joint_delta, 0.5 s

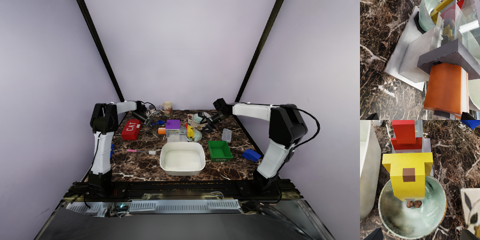R joints 22 102 77 -39 -41 -55, 338 -145 143, 5 73 -68, 100 -7 0, 77. L joints -11 129 105 -75 58 50, 370 182 113, -26 -82 -52, -71 -20 68, 80. Camera -170 14 643, 76 -1 -65, -1 -100 0

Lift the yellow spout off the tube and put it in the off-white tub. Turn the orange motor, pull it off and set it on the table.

R503504521482476489499 L498504515472534509499
